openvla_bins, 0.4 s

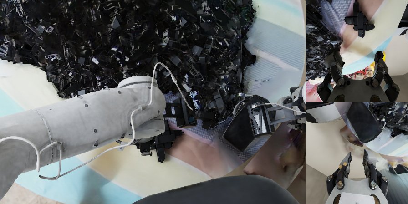R 318 32 804, 0 26 96, -16 -95 26, 35. L -24 76 854, 0 26 96, 16 95 -26, 94. Camera 968, 0 -26 -97

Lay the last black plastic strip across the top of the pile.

128 128 128 128 128 128 76 111 120 116 128 129 128 255
